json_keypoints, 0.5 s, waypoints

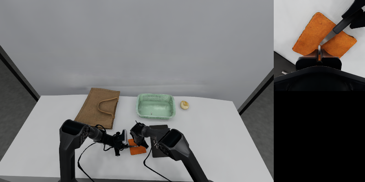R 304 3 31, 3 -3 -100, 66 75 0, 4. L 280 90 48, 10 -62 -78, 99 10 4, 13. Camera -89 -12 989, 67 4 -74, 4 -100 -2
{"right": {"points": [300.6, 5.8, 151.0, 296.1, -6.0, 31.0, 311.7, 11.6, 31.0]}, "left": {"points": [268.7, 164.2, 141.7, 296.3, 91.9, 48.6, 263.9, 88.8, 47.1]}}

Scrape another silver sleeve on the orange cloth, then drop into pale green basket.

{"right": {"points": [302.2, 9.0, 145.4, 299.2, -2.9, 25.6, 312.6, 12.0, 25.4]}, "left": {"points": [268.5, 164.2, 140.9, 289.9, 91.2, 47.6, 270.0, 89.4, 46.6]}}
